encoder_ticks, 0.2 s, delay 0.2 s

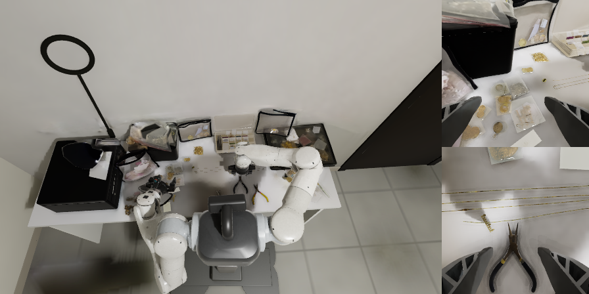R joints 6 -56 -30 -99 168 20 -61, 377 -105 48, 0 1 -100, -6 -100 -1, 59. L joints 116 -82 -124 -134 6 50 -51, 354 302 129, 78 -22 -58, -26 -97 1, 82. Camera -174 21 1326, 51 -2 -86, -6 -100 -2
2112,1414,1711,920,3962,2278,1351,59,3372,1121,640,520,2120,2617,1469,82

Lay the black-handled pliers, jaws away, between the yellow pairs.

2088,1404,1703,935,3943,2267,1369,32,3372,1121,640,520,2120,2617,1469,82
